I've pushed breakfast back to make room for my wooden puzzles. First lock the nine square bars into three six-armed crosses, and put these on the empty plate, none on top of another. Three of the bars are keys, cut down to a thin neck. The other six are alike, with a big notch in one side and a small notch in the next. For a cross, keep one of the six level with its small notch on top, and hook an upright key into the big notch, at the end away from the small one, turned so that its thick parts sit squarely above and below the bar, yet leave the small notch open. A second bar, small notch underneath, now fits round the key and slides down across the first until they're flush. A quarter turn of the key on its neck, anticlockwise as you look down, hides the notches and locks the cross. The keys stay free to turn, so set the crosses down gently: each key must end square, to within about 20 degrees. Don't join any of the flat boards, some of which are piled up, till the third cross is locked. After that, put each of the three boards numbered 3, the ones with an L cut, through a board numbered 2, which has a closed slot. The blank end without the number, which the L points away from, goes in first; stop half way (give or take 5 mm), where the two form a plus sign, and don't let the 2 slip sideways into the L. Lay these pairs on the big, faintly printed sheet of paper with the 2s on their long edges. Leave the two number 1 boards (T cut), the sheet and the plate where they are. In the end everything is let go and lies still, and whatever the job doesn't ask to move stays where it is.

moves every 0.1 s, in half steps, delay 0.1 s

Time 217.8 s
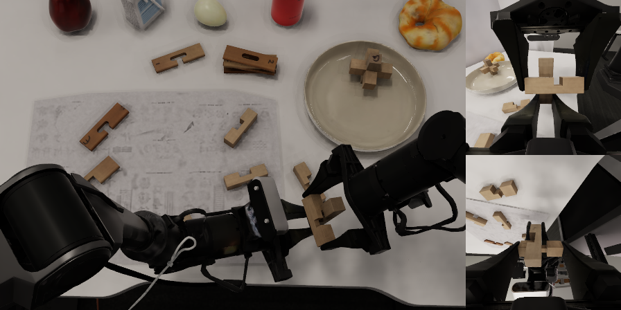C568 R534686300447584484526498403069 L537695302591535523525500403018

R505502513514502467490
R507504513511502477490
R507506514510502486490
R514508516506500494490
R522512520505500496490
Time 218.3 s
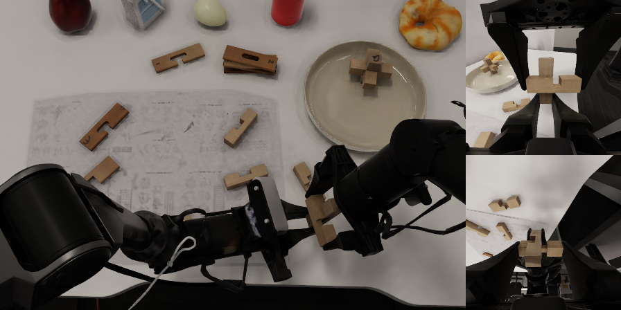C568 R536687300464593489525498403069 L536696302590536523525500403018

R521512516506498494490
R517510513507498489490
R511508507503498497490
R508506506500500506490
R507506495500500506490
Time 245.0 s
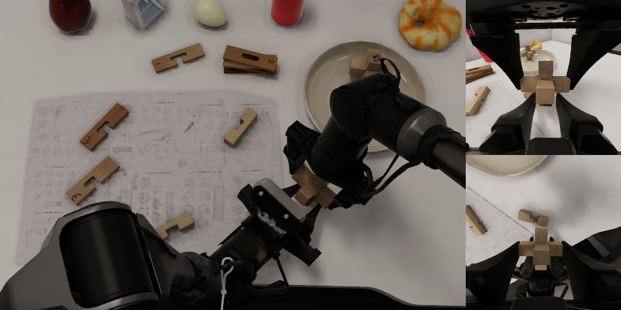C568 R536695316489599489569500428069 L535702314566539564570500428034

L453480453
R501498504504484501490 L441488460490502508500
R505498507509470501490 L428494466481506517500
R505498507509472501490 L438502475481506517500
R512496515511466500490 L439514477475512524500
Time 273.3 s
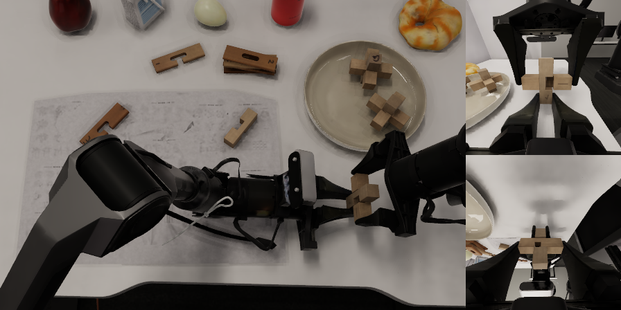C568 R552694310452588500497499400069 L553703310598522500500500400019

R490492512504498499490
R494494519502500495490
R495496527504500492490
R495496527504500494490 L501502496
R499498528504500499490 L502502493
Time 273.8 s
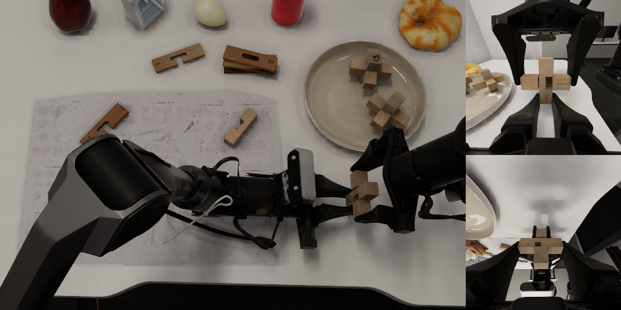C568 R551694312455589500498499400069 L553702311598522500500500400019

R501498527503502503490 L502502493
R503498527502502506490 L502502493
R499496520 L502502493
R495496515
R495496510
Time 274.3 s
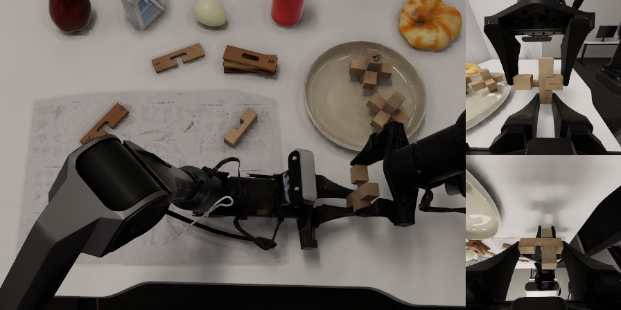C568 R552694314453588500498499400069 L553702311598522500500500400019

R496496508
R496498508
R496498508
R496498508
R497496510
R497496510
R496496508
R496496508
R496498508
R498498507
R498498507
R498498505
R499498504
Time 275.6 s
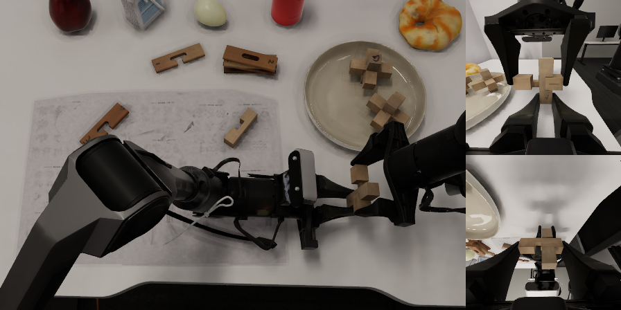C568 R552694314453588500498499400069 L553702311598522501501499400019

R499498504
R499498503
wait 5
R504502499
R509504497
R509504495500500500517
R507504495500500500517
R506504494500500500511
R509508490 L497500510
R511508490 L498500507
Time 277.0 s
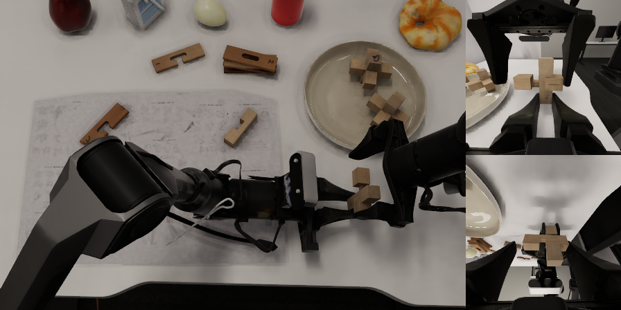C568 R551693315451587501497500400085 L553703310598522500500499400019

R511508490 L498500507
R511508490 L498498507
R512504492 L498498507
R510500492 L498500507
R523474492 L499498509
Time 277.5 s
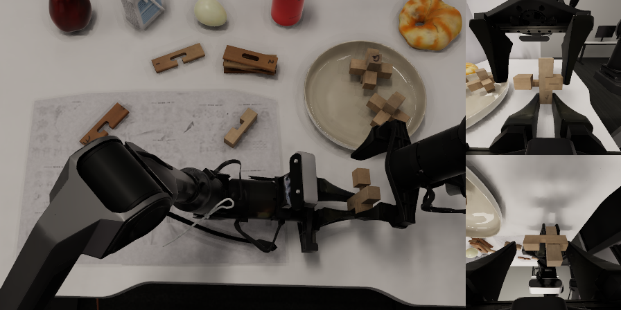C568 R552693315451587502496500400085 L553703309597522499499499400019

R535448492 L500498506
R537438491 L499498504
R524454491499486496500 L478490523498492501490
R512474487501478496500 L455480541496486501490
R506486487504470494500 L439470556497482503490
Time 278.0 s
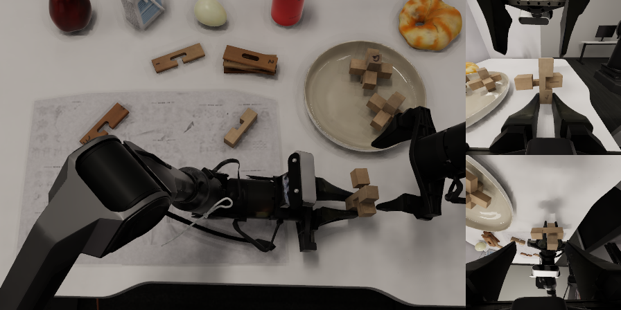C568 R558684315452588504500504400085 L551703311597523501501499400019

R502490489502476495500 L453472547498486501490
R501492491504474494500 L454470544498486501490
R497492492507470495500 L450470545496484501490
R495492493509466495500 L440466553496482501490
R495494491505474496500 L457474541496486499490
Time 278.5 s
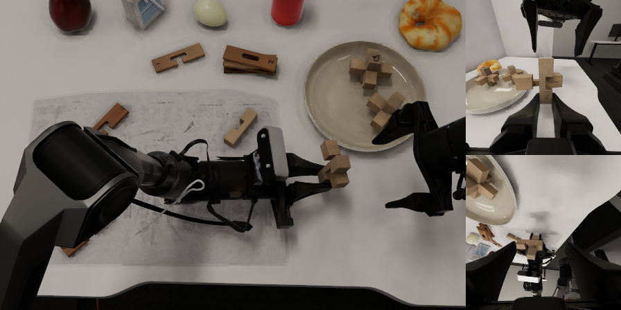C568 R558682316454589503515511402085 L540697322596525512512498401019

R491496493504472494500 L455474541496486499490
R490496495504470494500 L450472543496484499490
R489496498506466494500 L440466551498482501490
R487500498506464494500 L434466558498478501490
R485502499506464494500 L431466557498478501490
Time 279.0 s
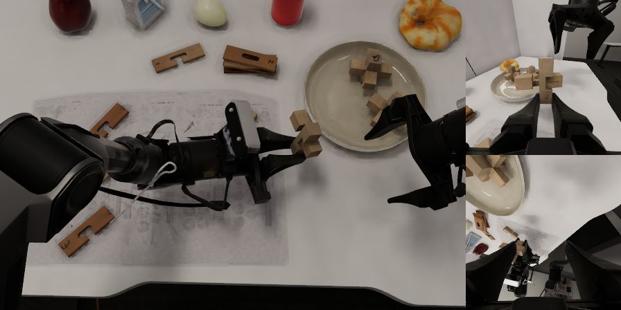C568 R557680318456590502533518407085 L529692332594525522524497403019

R485504499506464492500 L430466555497478499490
R490506495502474493500 L453476536497486499490
R489508498502474493505 L453476534499486498490
R483508500504470494505 L445474537499484498490
R480508503506466494500 L433468543499480498490
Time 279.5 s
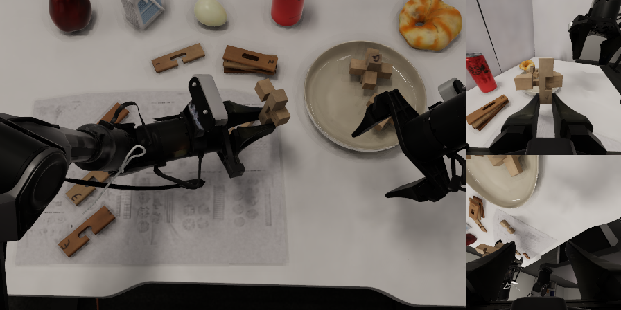C568 R554680319459591501547522415088 L519688340591525532534497406019

R485506501502474495500 L450476533497484499490
R486508503504474492500 L449476531498484501490
R482510504506470492500 L442474533500482500490
R477510506507466491500 L431470539500480500490
R474510509508466493500 L423468545499478498490
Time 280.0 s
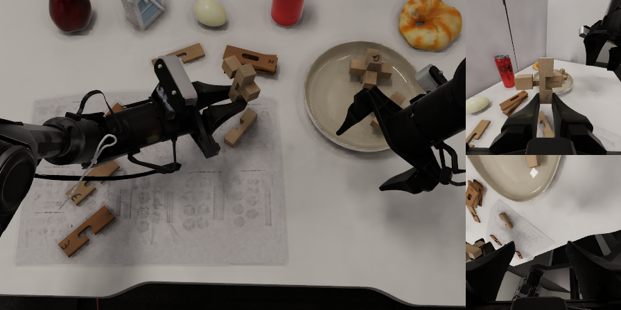C568 R550680321461592499562526426090 L507683348587525543545497411019

R474512511508466493500 L421468541499478498490
R473514514510466492500 L420466539501478497490
R482512509506474492500 L447476525499484498490
R482512509506474492500 L447476523500484500490
R479512512508472493500 L439474526502482499490
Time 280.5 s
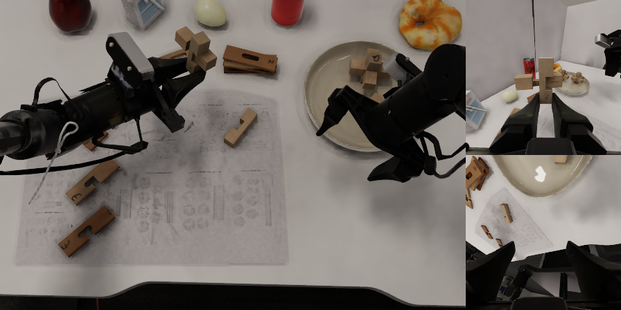C568 R545681324465594498576528442090 L492677356580524555557498418019

R473514514510468492500 L427468533502480499490
R481512511506476494500 L445476524501484497490
R479512512508476493500 L447476525501484497490
R476514515510472492500 L442470533504484499490
R470516517512468492500 L431464539504482499490
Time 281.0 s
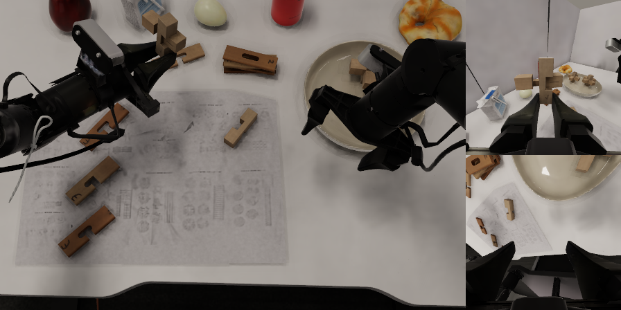C568 R540683327467594499586529457090 L480674362573523564566499425019

R463520522514462491500 L448470531504486499490
R456522526516456490500 L473476518504492499490
R453524529517452490500 L491482510
R453526529519452489500 L496484506
R453526529519452489500 L496484506
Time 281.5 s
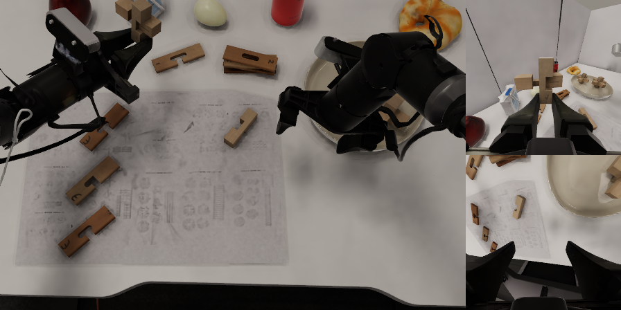C568 R531686333471596501595529486090 L474672365570523568570500428019

R453526529519452489500 L496484506
R453528528519450489500 L498488505
R454528527519450489500 L499492504
R456530526519450489500
R458530526519452489500
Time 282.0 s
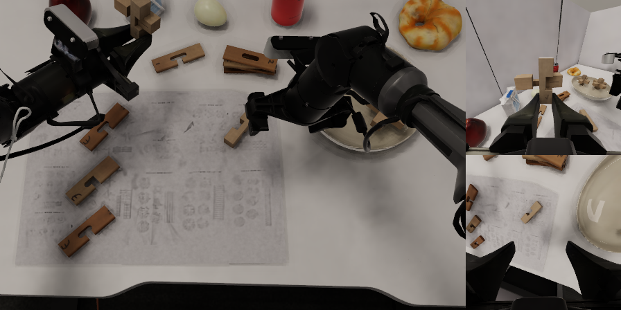C568 R523691338475597504595524517090 L474670366570522568570500429019

R462530524519452489500
R464530524519452489500
R467528520519450489500
R470526517519454489500
R479520512514466491500
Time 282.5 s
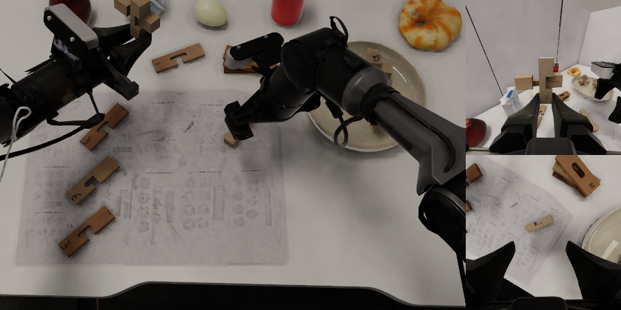C568 R515697343478597509584514552090 L474670366569522569570500429019

R483520510514468493500
R484518510513470493500
R486518509513470493500
R489516504510476492500
R489516504510476492500
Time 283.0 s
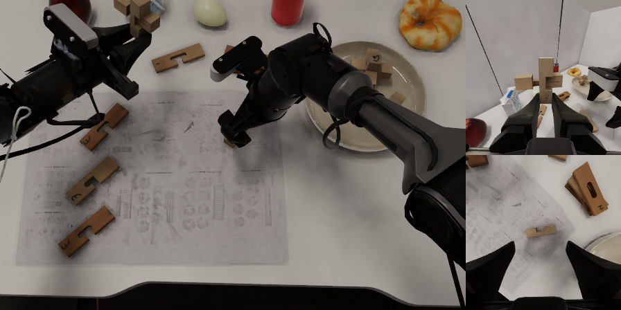C568 R512700345478597513573508567090 L474670366569522569570500429019

R489518504513472493500
R489520506513468493500
R491516503511476494500
R495516498504484494500
R498514494502492495500
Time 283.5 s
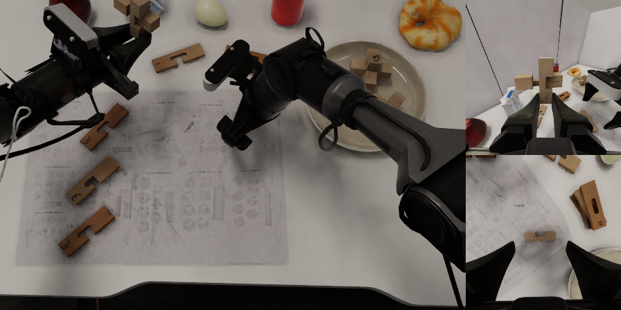C568 R511701347477596517563502578090 L474670366569522569570500429019

R500512494501494496500
R500512494499496496500
R499512492498496494500
R500510494
R501506496
